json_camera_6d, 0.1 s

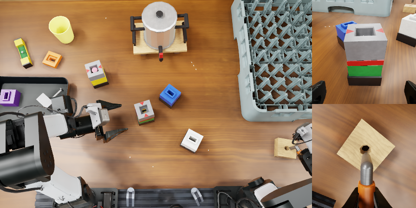R 446 158 798, -5 15 99, 89 -45 12, 15. L -115 45 859, 94 -18 30, 27 92 -29, 81. Camera 898, -1 -30 -95
{"right": {"position": [0.446, 0.158, 0.798], "rotation": [-0.461, -0.881, 0.108, 0.886, -0.450, 0.117], "gripper": 0.015}, "left": {"position": [-0.115, 0.045, 0.859], "rotation": [0.224, -0.354, -0.908, 0.274, 0.917, -0.290], "gripper": 0.081}}

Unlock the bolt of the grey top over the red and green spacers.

{"right": {"position": [0.442, 0.158, 0.800], "rotation": [-0.370, -0.924, 0.099, 0.927, -0.359, 0.110], "gripper": 0.000}, "left": {"position": [-0.115, 0.046, 0.859], "rotation": [0.226, -0.354, -0.908, 0.274, 0.917, -0.289], "gripper": 0.082}}
